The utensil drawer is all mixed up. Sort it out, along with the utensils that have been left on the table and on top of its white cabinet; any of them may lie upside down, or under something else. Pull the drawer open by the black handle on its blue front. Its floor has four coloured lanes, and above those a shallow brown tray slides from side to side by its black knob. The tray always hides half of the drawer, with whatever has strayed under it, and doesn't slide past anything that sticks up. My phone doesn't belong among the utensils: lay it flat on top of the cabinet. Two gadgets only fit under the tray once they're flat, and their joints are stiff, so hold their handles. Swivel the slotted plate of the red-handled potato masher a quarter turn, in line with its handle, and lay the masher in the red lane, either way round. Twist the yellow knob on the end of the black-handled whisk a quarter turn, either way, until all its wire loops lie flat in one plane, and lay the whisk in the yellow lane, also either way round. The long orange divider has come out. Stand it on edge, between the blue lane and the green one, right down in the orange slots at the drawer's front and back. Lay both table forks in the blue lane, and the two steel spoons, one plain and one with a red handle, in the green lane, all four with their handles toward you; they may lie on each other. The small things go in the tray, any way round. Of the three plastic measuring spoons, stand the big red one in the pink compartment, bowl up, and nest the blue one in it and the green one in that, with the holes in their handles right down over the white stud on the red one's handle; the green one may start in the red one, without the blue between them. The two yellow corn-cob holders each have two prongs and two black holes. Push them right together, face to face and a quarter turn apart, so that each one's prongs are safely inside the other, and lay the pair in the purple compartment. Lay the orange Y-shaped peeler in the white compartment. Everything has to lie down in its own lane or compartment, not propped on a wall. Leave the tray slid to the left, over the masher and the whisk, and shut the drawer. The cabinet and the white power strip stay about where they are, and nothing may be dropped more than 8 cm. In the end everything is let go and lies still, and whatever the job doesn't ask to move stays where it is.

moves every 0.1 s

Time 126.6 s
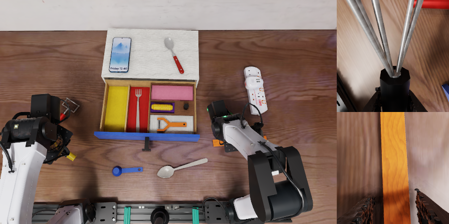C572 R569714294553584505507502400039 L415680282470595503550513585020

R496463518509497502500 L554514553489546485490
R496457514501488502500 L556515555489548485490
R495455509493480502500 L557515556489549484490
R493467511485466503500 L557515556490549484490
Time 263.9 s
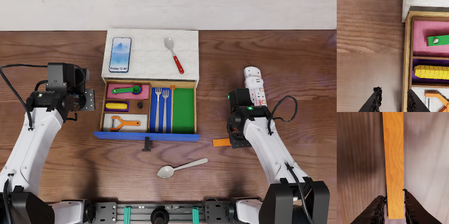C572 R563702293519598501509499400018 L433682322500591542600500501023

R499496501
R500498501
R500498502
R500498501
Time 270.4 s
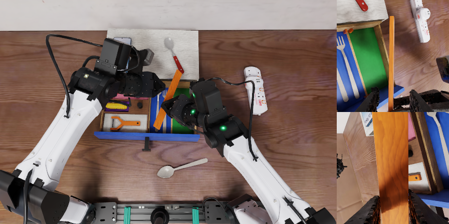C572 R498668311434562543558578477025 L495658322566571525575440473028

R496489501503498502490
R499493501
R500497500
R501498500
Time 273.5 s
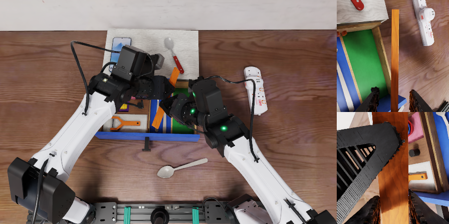C572 R497666311432560543557579480025 L502667324565571526576440474028

hold
hold
L500499500500500499472
L500499500500500499472
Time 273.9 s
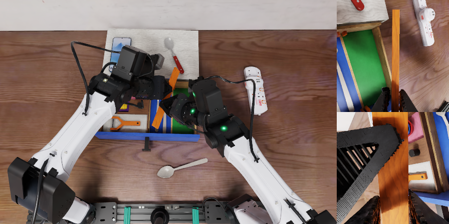C572 R497666311432560543557579480025 L502667324566571526575440474007

L500499500500500500492
L499499500500500500495
L499499500500500500495
L499499500500500500495
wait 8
R501495499501500500515 L500498499
R502488498503500501515 L500496499
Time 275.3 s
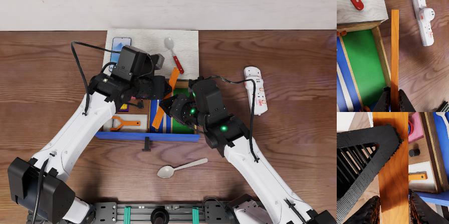C572 R497665311432560543557579480032 L502667324566571525575440474006

R503482498505500502513 L499493499501500499495
R505479499506500502500 L499488501503500498495
R509485498507496500500 L498487501503500498495
R512490496507491497500 L497486500503500498495
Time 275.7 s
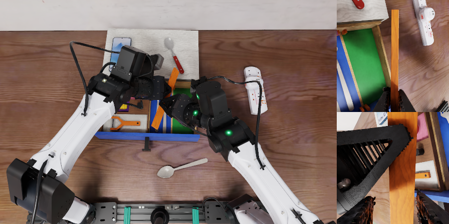C572 R499662309432558545557580484039 L502666323565571526576440475006

R515501487511480491500 L496489498502500499495
R513509479515470486500 L495489498501501499495
R507516473521457482500 L495489499
R503523470525448479500 L497488501503501498495
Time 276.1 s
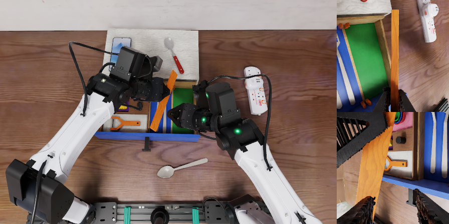C572 R504667302432566531571570507039 L501667322564573524577440477006

R501529468527442478500 L499486502504501498495
R501533468527439478500 L499486502504501498495
R502534466526438478500 L501492504506502502495
R503534466525437479500 L504498506508503505495
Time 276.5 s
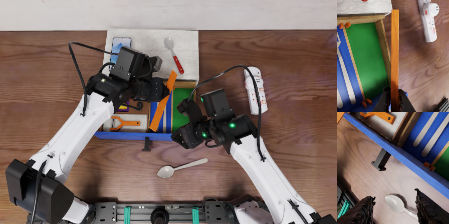C572 R507679288439579506566546559039 L500667322564573524577441476006

R504534465525436478500 L509517509513507517495
R507535465525436477500 L512536513516509527495
R511538465523438477500 L517557512517513537495
R515543463520440475500 L514572512517514543495
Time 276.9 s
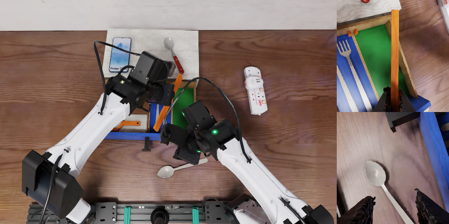C572 R507689277459591495522515596039 L505678323547584527585465461006

R516541467516448477500 L510562514517512537495
R515536474514455480500 L507546517517510529495
R512526484510469485500 L503524519515506518495
R509519490507479490500 L502514517511503511495
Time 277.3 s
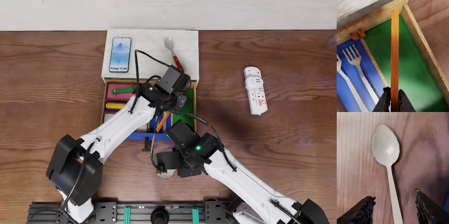C572 R510698269479598496481500598039 L508692325528590534586493450006

R507512495503488494500 L502508512507502507495
R506509495500493495500 L502508507504501505495
R505507495499496497500 L504507505503501504495
R504507494498497497500 L505507504502501503495
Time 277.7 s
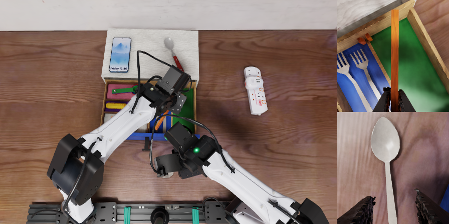C572 R511699269482598498475497597039 L507692326525589537586497449005

R503507494497497498500 L505507504502501502495
R503506494497498498500 L505507504
R503506494497498498500 L504506502
R502505495497499498500 L503503502
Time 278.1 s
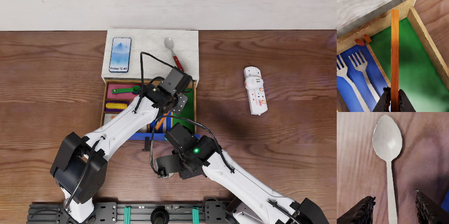C572 R511699269483598498473498596039 L508694327524589538586499449005

R501504496 L502499502
R501503497 L501498502
R500501498
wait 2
R499500499500500501494 L498509497498500501495
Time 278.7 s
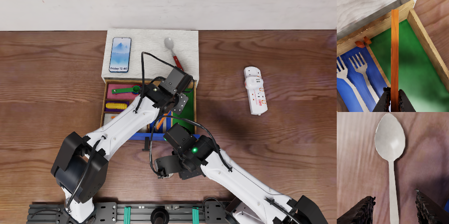C572 R511700268484599496472499596038 L509694327524589539586500448005

R499500499500500501494 L496519494497500502495
R500499499 L497527495497500502495
L496534493497500502495
R499498500 L497535493496499502495
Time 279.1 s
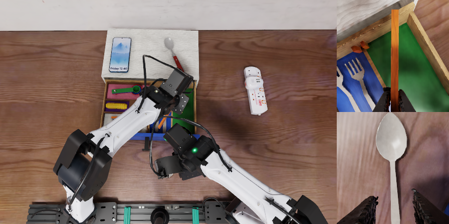C572 R512701268484599496472500596034 L510698329525588540586499448005

R499499501 L498531494497497502495
L498523497498491501495
L495519498498485501495
L491516498497476500495
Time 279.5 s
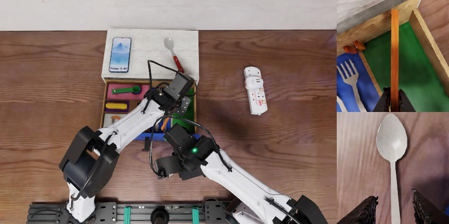C572 R511701268484599495472500596034 L511702329523588542588500452005

L488514501497470500495
L485510502497467500495
L484506503498466499495
L485502503500471499495
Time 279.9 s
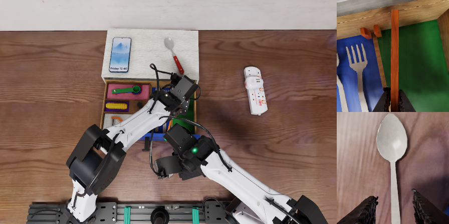C572 R511701268484599495472500596034 L508706329509589544598500479005

L487502502500476499495
L489502502500483499495
L491502502500488500495
L492502502501492500495
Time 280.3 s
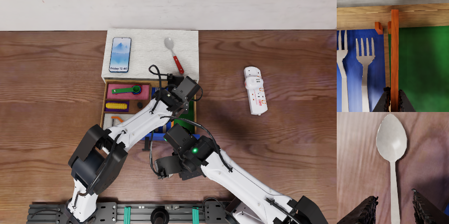C572 R511700268484599496472500596034 L507706329505590544600499492005

L492501503501494501495
L492502502501495501495
L492502502501495501495
L492502502501496502495
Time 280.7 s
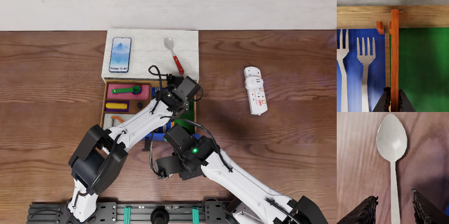C572 R511700268484599496472500596034 L507706329504589545600498495005

L494502501500497502495
L495502500
L496502500
L498502500
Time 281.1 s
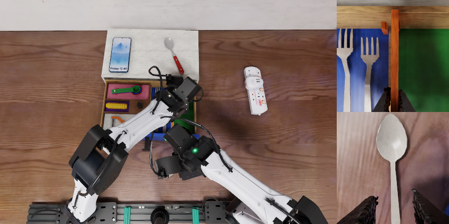C572 R511700268484599496472500596034 L506706329502589545600500497005

L499502500
L499502500
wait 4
L500499500
L499499500
hold
L499499500
L499499501
L498499501
L499499501
hold
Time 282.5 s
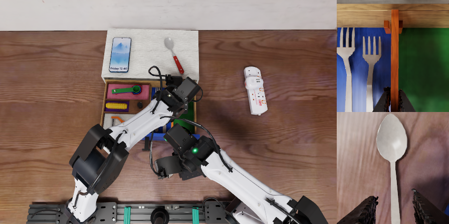C572 R511700268484599496472500596034 L506707329501589545600500497005

hold
hold
hold
hold
hold
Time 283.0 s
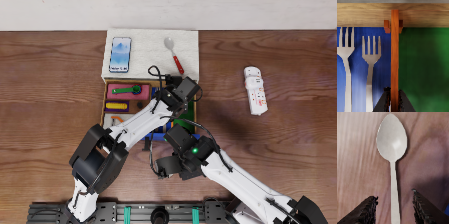C572 R511700268484599496472500596034 L506707329501590544600500497005

L499499500
L499499500
hold
hold
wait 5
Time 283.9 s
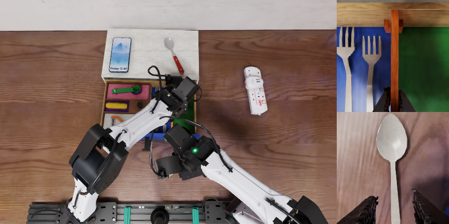C572 R511700268484599496472500596034 L505707329501590544600500497005

L499498500
L499498500
L500498500
L500497500
L501497500
L501497500
L501497500
L501497500
L501497500
L500498500
L500499500
L500501499
L499504499
L499507498
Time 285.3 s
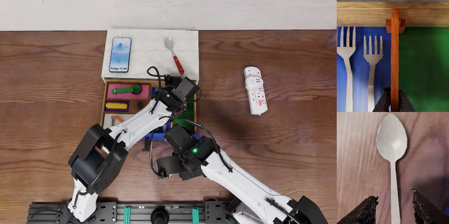C572 R511700268484599496472500596034 L505707329502589545600500497005

L499510498500499501495
L499514498
L499518498
L499520498
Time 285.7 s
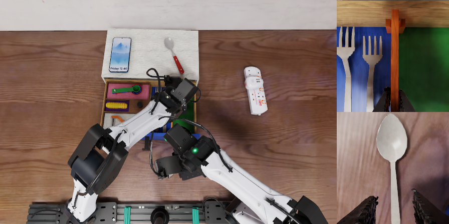C572 R511700268484599496472500596034 L505708330502589546600499497005

L500521499499499501495
L500520499
L500519499
L500519498
